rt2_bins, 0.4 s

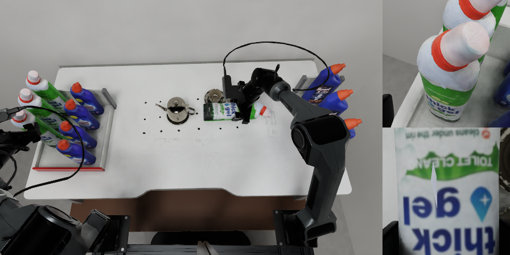R 409 -141 79, 3 31 -95, 100 -1 3, 68. L 269 527 254, 72 25 -64, 33 -94 1, 91. Camera -11 7 862, 41 2 -91, -2 -100 -3

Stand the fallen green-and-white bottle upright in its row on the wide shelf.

0 145 137 171 83 88 179 185 128 128 128 128 128 128 20
